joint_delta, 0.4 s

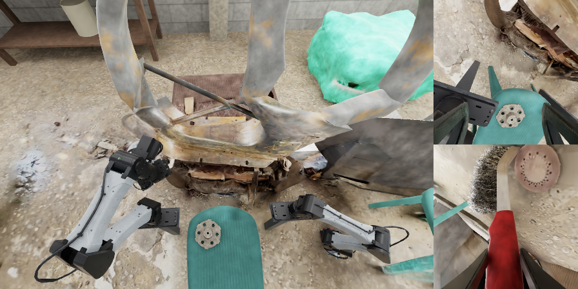R joints -120 186 69 55 -36 77, -73 -642 170, 33 -62 -71, 23 78 -58, 31. L joints -22 48 56 -85 0 -50, 123 260 680, 21 -8 -97, 44 -88 17, 74. Camera -160 48 1379, 52 -3 -86, -5 -100 0

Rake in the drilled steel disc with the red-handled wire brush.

R544510480551512555469
